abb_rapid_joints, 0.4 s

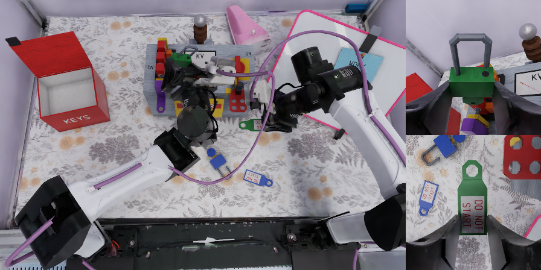R joints 16 92 81 -66 -38 -69, 284 -142 177, -1 63 -77, 100 -1 -2, 33. L joints -53 96 62 45 -61 40, 382 66 309, 98 15 9, 17 -85 -50, 42. Camera 22 27 893, 31 -1 -95, -3 -100 0
T_ROB_R: MoveAbsJ [15.8,92.3,80.5,-66.3,-37.9,-68.7], vmax, fine, tool0;
T_ROB_R: g_MoveTo 32.9;
T_ROB_L: MoveAbsJ [-53.3,95.6,62.3,44.6,-61.2,40.1], vmax, fine, tool0;
T_ROB_L: g_MoveTo 41.7;

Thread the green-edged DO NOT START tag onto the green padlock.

T_ROB_R: MoveAbsJ [15.7,90.8,81.9,-65.4,-36.1,-68.4], vmax, fine, tool0;
T_ROB_R: g_MoveTo 22.6;
T_ROB_L: MoveAbsJ [-59.5,100.7,56.4,57.0,-68.4,31.5], vmax, fine, tool0;
T_ROB_L: g_MoveTo 30.3;
